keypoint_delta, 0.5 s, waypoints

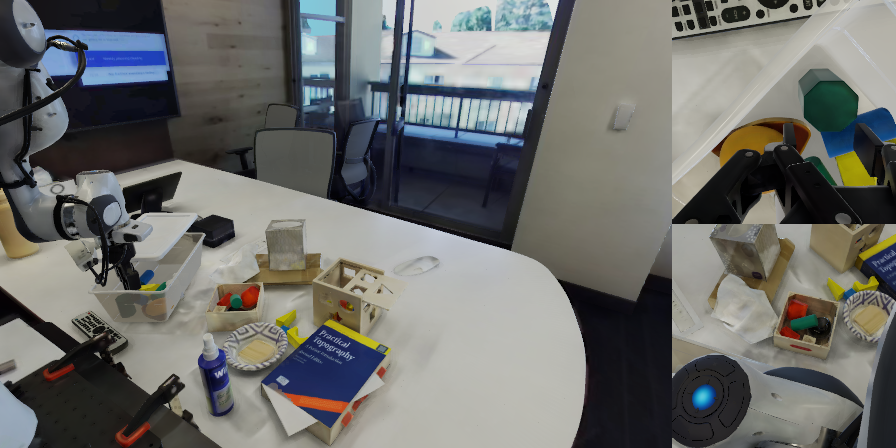R -558 597 807, 2 100 -1, -71 2 70, 48. Camera 658, 0 43 90, 100 0 0

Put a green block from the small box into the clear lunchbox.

R500448501498502499492500506
